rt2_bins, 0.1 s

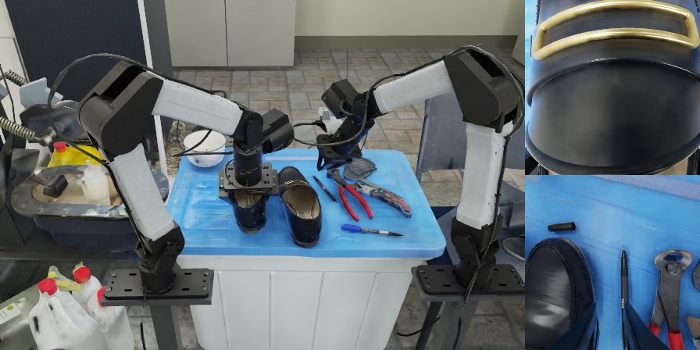R 325 -56 75, 35 32 -88, 34 -92 -20, 22. L 195 132 74, 32 0 -95, 3 -100 1, 80. Camera -613 120 702, 82 -2 -57, -2 -100 0

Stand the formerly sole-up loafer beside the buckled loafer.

0 128 128 128 128 128 128 197 128 128 127 128 128 128 153
